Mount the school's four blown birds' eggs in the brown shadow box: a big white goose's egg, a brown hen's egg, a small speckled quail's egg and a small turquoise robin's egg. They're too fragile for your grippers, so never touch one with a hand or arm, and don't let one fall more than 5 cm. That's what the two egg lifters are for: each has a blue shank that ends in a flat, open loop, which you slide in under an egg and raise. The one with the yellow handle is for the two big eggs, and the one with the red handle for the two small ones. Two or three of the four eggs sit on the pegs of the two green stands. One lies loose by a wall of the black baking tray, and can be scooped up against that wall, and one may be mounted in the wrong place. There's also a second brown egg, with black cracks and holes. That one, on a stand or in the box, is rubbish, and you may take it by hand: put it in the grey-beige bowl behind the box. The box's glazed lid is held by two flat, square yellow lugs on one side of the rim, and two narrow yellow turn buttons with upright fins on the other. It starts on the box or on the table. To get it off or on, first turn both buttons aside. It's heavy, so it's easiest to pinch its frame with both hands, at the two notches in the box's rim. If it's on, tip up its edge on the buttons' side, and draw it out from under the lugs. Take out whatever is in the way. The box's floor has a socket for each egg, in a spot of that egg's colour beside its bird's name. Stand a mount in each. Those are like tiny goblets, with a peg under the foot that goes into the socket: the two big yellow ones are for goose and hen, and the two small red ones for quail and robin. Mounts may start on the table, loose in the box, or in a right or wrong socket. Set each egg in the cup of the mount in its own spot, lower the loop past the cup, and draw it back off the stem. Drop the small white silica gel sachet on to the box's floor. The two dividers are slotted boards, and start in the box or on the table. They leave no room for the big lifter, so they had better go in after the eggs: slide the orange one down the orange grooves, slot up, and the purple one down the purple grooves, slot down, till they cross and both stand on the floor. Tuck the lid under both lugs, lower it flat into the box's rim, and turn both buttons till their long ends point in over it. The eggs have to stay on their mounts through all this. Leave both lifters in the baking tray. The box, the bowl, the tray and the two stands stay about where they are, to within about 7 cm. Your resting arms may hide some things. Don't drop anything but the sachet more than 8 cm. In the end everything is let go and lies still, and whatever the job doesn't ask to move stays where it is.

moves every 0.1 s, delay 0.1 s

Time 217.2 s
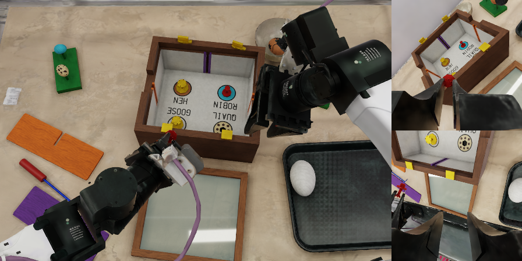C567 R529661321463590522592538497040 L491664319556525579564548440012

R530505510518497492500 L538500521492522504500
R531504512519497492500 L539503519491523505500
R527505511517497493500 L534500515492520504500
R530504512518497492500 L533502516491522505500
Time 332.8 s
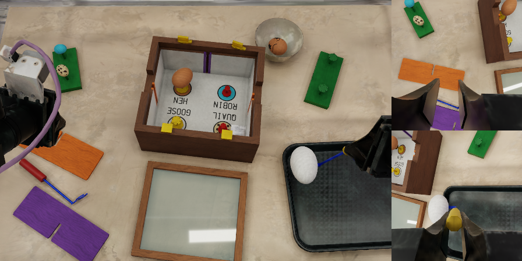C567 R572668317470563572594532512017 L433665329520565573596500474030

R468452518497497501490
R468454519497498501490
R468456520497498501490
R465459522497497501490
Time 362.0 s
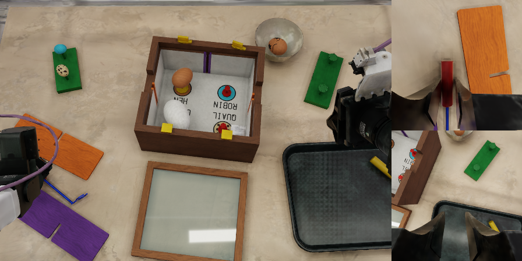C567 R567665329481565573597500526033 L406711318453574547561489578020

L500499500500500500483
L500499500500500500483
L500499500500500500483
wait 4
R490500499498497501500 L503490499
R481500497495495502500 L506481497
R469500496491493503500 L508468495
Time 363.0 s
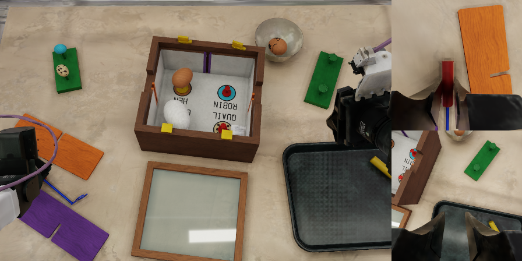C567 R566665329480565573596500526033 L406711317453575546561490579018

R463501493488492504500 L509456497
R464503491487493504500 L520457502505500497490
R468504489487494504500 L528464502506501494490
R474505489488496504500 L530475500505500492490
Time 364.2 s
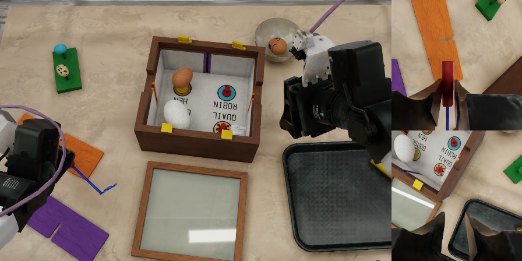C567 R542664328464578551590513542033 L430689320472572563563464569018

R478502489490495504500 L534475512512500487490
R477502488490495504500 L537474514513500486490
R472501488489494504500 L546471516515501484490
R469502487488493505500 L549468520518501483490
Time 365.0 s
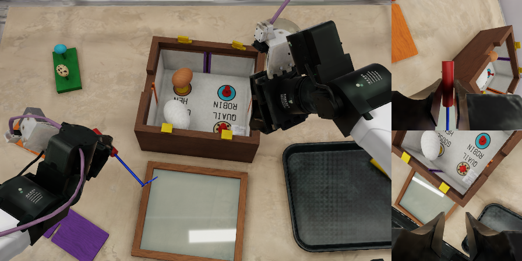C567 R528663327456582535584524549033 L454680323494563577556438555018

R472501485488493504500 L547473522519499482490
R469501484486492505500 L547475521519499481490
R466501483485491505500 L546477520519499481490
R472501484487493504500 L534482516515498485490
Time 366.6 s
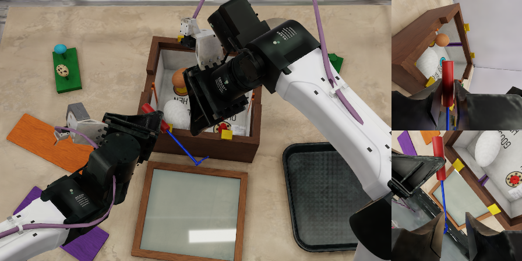C567 R500663323444583502569546556033 L479671332511538592536412532018

R489500485491496502500
R492500486492497501500
R495500487493498501500
R497500487493498501500
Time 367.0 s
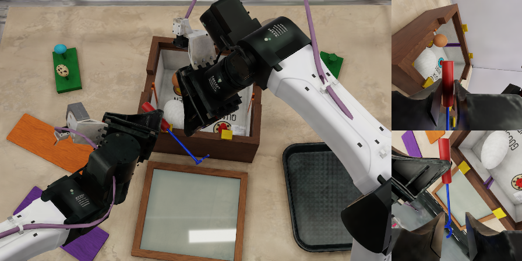C567 R498663323443582499568548556033 L479671332511537592535412531018

R498500487493498501500
R498500487494498501500
R498501488494499501500
R498501490495499500500
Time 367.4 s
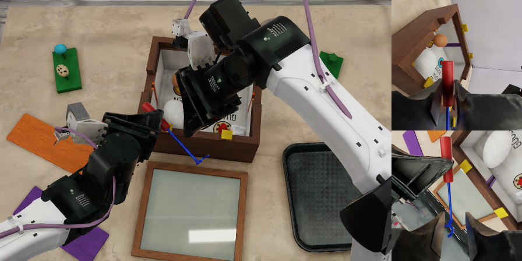C567 R498662322443582497567549555033 L479671332511537592535412531018

R499501492496499500500
R500502494
R500502498
hold
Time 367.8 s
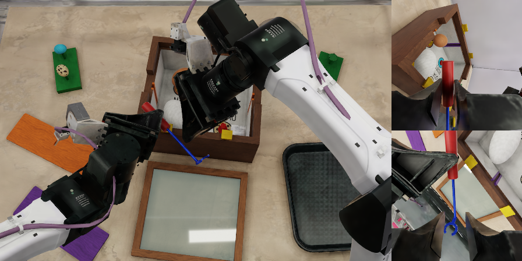C567 R497662319442581493566552554033 L479671332511537592535412531018

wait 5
R496507500498499502500
R491513499497498504500
R491513499497498504500
R490515499497498504500
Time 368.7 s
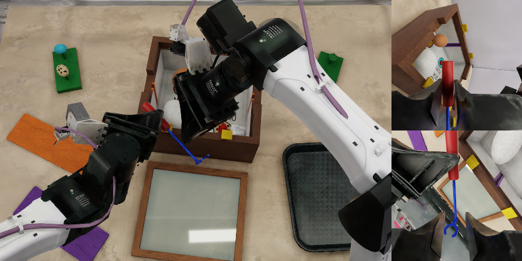C567 R496664319442581491566553553033 L479671332511537592535412531018

R488512500498498505500
R488511500499498505500
R489510500499498505500
R491507501499498504500
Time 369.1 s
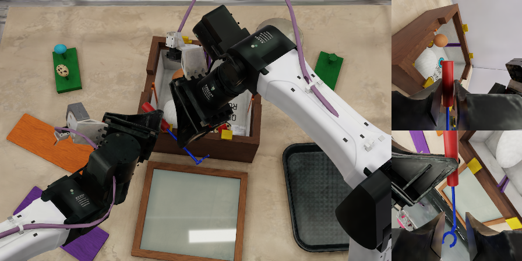C567 R494668318440579488563557553033 L479671332511537592535412531018

R492506501500499503500
R492507500
R492507499
R492508499
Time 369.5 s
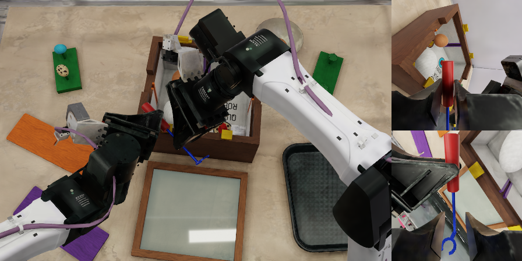C567 R492670318439578486562558553033 L479671332511537592535412531018

R493506500
R495504501
R497503502
R499503501
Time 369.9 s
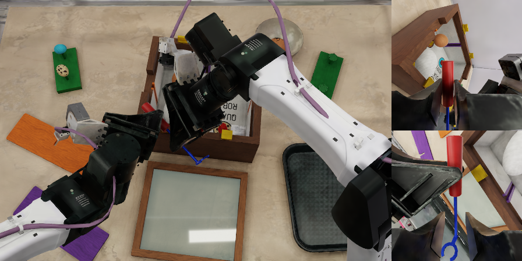C567 R491671318438577487561558553033 L479671332511537592535412531018

R499503501
R499503501
hold
hold
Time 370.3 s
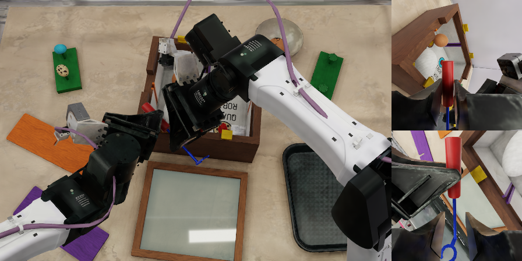C567 R490672318438577487561558553033 L479671332511537592535412531018

hold
hold
hold
R501500499499500500466
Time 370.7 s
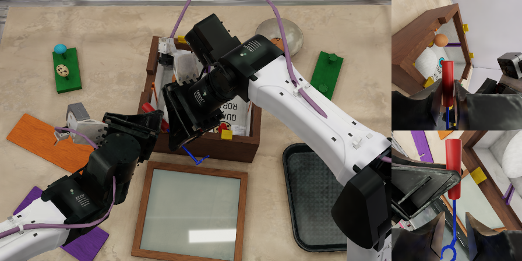C567 R490672318437577487561559553033 L479671332511537592535412531018

R501500499499500500466
R501500499499500500479
hold
hold
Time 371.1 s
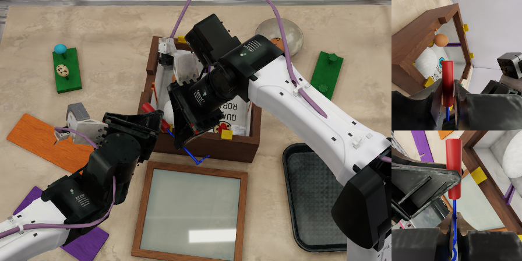C567 R490672318437577487561559553004 L479671332511537592535412531018

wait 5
L500500500500500499519
L500500500500500499519
L500500500500500500518
hold
hold
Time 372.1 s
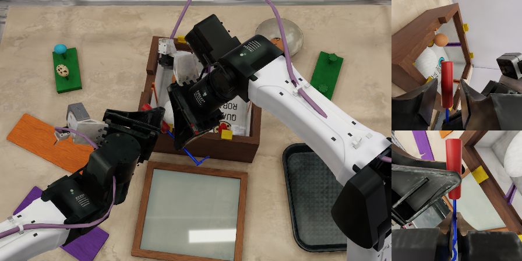C567 R490672318437577486561560553004 L479671332511537592535412531036

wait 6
L498497492
L497493484
L492488471
L484483464501500501500
L482487471
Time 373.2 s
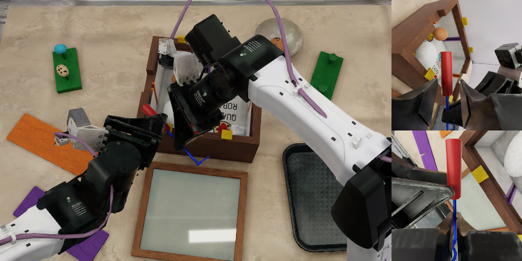C567 R490672318437577486561560553005 L480669327515537592535411530036

L470494478500502506500
L461501484499506510500
L454504484498510513500
R506496499 L454498482499515514500
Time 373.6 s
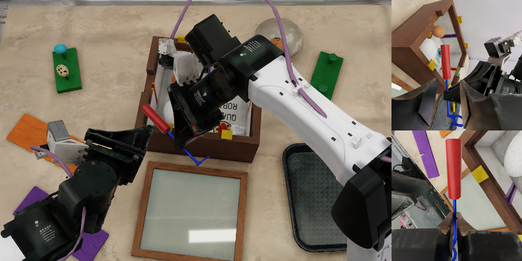C567 R490672318437577486561560553005 L472664319518534592536410526036

R512493496 L461498479499520515500
R514491494 L472505479498521516500
R522483488 L476508479497524517500
R527471482503499502496 L479505479497528518500
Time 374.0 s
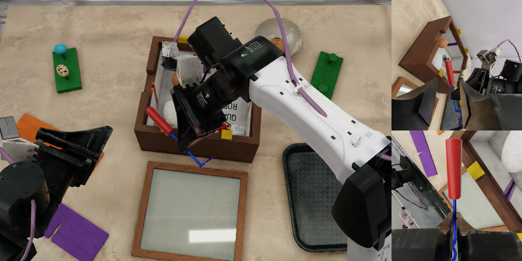C567 R492674317439578484563560550005 L456658317522532592545413519036

R523458484507497506496 L479501485498531518500
R516450489510495509496 L483488489501533516500
R501448500514492513496 L493479497504537514500
R491449507515489515496 L497480504504538514500
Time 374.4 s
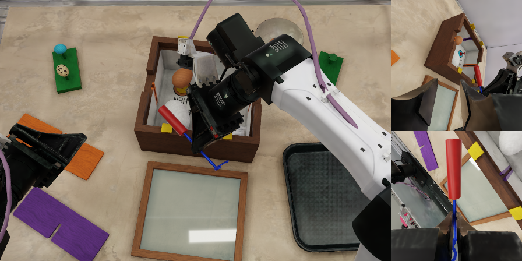C567 R499666314438577487562559552005 L444660316530541586561422516036

R482446513517487518496 L497480515505537513500
R478445516519486520496 L494478522506536513500
R483462512513489515496 L497480516507528509500
R484473511512489514496 L495480518508525509500
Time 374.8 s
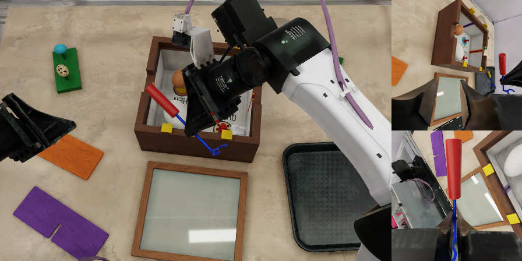C567 R495653318428569492548558566005 L440658323548548573571430499036

R483477512512489514496 L493481519508523508500
R483477513512490514496 L491478522508520507500
R479475517516489517496 L490483521506517506500
R477475519518488519496 L493488513504515505500
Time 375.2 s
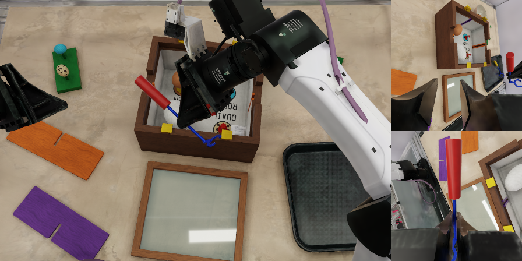C567 R492650320424564490539557572005 L437655332557550565575436484036

R475481522520487521496 L496487506504512503500
R473485524522486522496 L498488501504509501500
R472495525523486523496 L501491495503506500500
R471506525522485523496 L502489495503504499500
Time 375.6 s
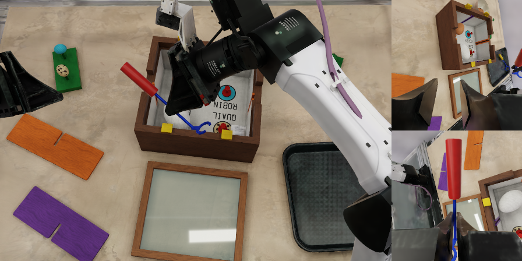C567 R486648326416553491524551582005 L435654335560552561576440476036

R471516525522485523496 L501488497503503498500
R471517526523485524496 L501488497503503498500
R469518524524485523496 L501489498503503498500
R468515521524485523496 L501492499
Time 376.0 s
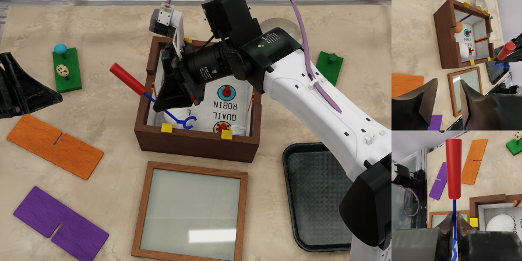C567 R480657331410541488507543590005 L435653335562551560575439474036

R461508516520488519496 L501496499
R457502511515492514496
R451497505511494510496
R449492500509495508496
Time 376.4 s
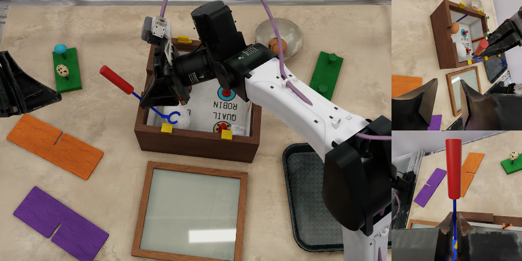C567 R471667337406532485496532594005 L436652334563549560574439472036

R459484503508497508496
R466482507508500507496
R472483509507501506496
R473485510507502505496
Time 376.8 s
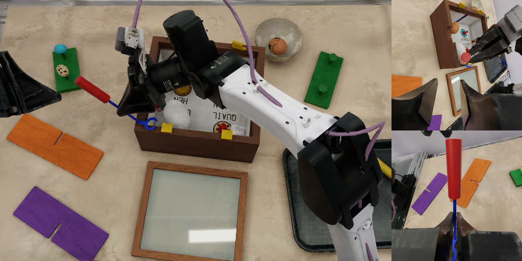C567 R461669335406529481490531595005 L436652334564549560574439472036

R473487507506501505496
R477487504505501504496
R480485505506501504496
R482484505506501505496
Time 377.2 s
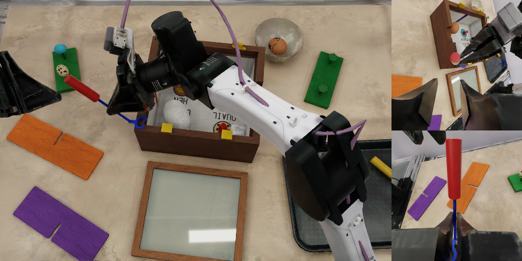C567 R455671336406529482491530595005 L436652334564549560574439472036

R482483505506501505496
R481485505506500505496
R480485504506500504496
R483484504506500504496
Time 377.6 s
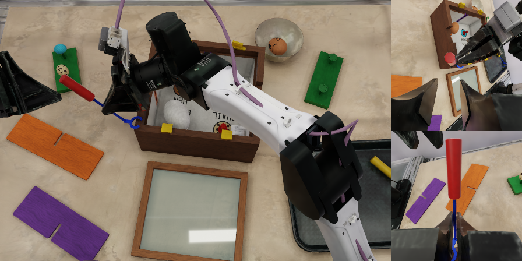C567 R453671336406529482491530595005 L436652334563549560574439472036

R487484503505500504496
R490484502505500504496
R491484503504501504496
R492485503504501504496
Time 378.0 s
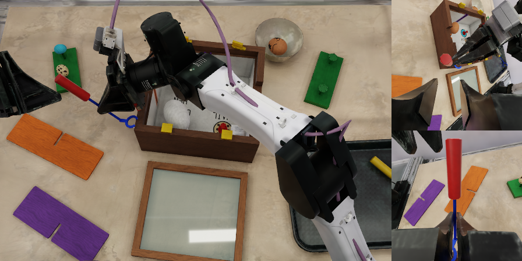C567 R451671336406529482491529595005 L436652334563549560574439472036

R492485503504501504496
R492485503505500504496
R493487502504500503496
R496492501503500502496
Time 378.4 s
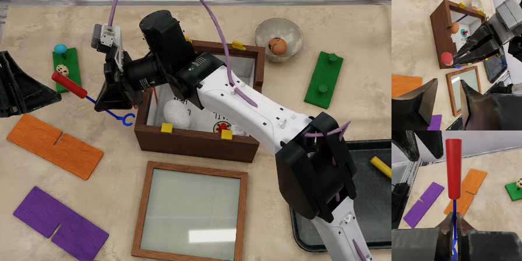C567 R450668337405527483491527596005 L436652334563549560574439472036

hold
R501503500
R502504500
R502504500
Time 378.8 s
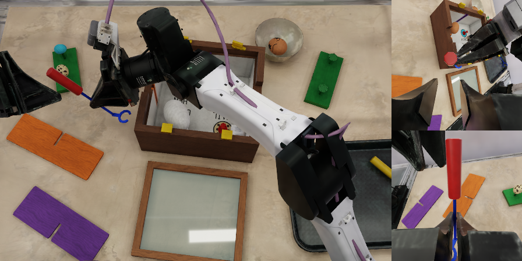C567 R448666337405526484490524597005 L436652334563549560574439472036

R502504500
R502504500
R502504499
R502504500
R502504499
R501503499
R501503500
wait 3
L506502505499499501500
L511504509499499502500
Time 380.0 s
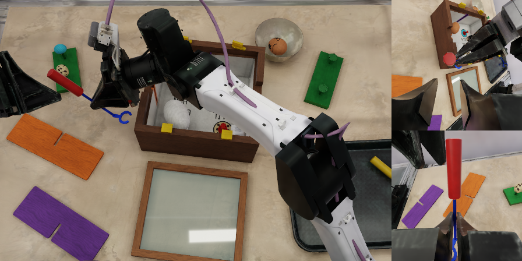C567 R449667337405526484490525596005 L435652334563549560574439472036

L511504509
L513506510499499502500
L511508510
L511509510
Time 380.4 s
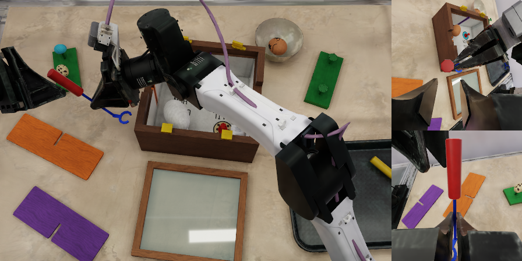C567 R449667337405526484490525596005 L437652337561550561576441473036

L510510508497499501500
L509512507497499500500
L509512506497500500500
L509512506
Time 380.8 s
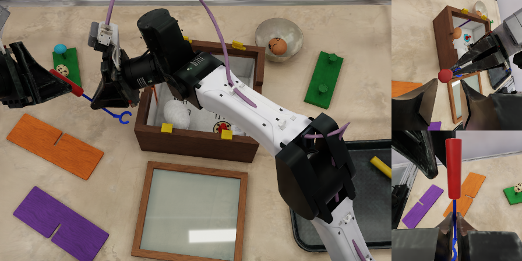C567 R449667337405526484490525596005 L439652339560551562577442474036

L510513506
L509513504
L508512502
L506511500
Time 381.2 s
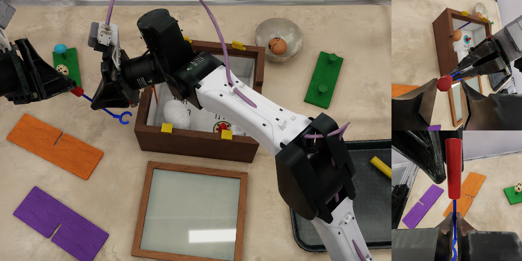C567 R449667337405526484491525596005 L441653341559551562577442474036

L505511499
L505512498497501500500
L506512498497501500500
L505511498497501500500
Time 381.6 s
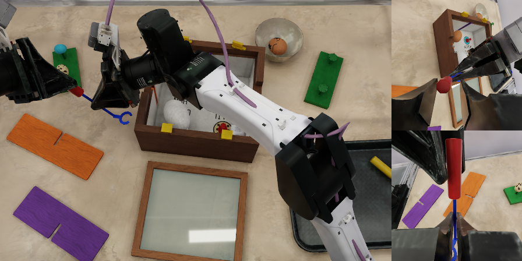C567 R449667337405526484491525596005 L441653342559551562577442474036

L503507498
L500503500
hold
hold
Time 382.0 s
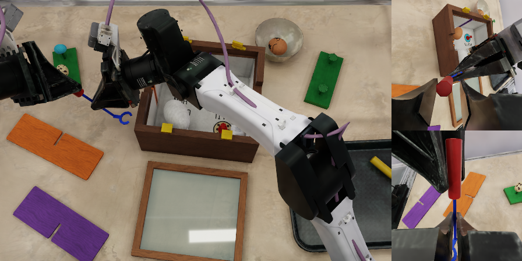C567 R449667337405526484491525596005 L442656341560553561577441475036

hold
L500500499500500500464
L500500499500500500464
L500500500500500500477
L500499499500500500485
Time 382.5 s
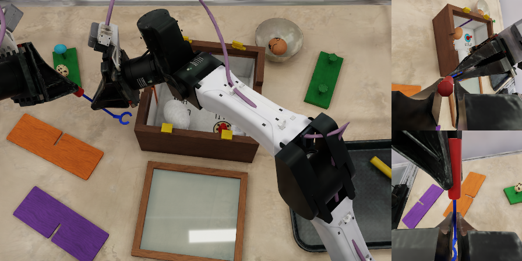C567 R449668337405526484490525596004 L442656341560553561577441475017

L500499499500500500485
L500499499500500500485
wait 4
R500499500500500500526
R500499500500500500526
R500499500500500500523
R501502499
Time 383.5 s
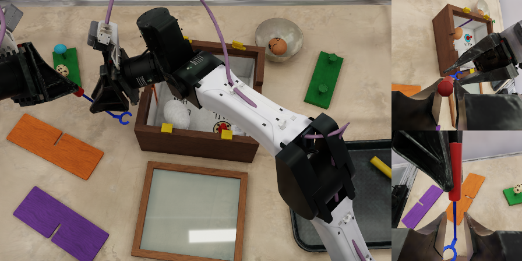C567 R448666337405526484490524596028 L442656341560553561577441475017

R501504499
R501504499
R501504499
R501504499
R501504499
R501504499
R501503499
R501504499
R501503499
R501503499
R501503499
R501503499
R501503499
R501503499
